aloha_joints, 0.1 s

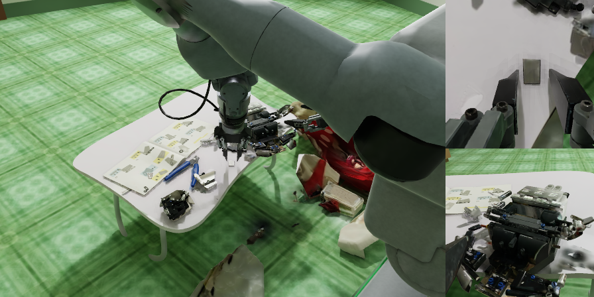R joints -102 71 29 129 17 -13 3, 416 -199 107, 95 16 -28, 16 -99 -2, 101. L joints -45 -80 109 -94 -132 28 -16, 475 -22 22, 17 -19 -97, -74 -67 0, 25. Camera -119 642 716, 55 -58 -60, -72 -69 0
[-0.793, -1.393, 1.905, -1.641, -2.305, 0.489, -0.282, 0.25, -1.773, 1.235, 0.501, 2.244, 0.290, -0.218, 0.049, 1.00]

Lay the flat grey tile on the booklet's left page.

[-0.763, -1.382, 1.891, -1.629, -2.291, 0.491, -0.294, 0.25, -1.773, 1.235, 0.501, 2.244, 0.290, -0.218, 0.049, 1.00]
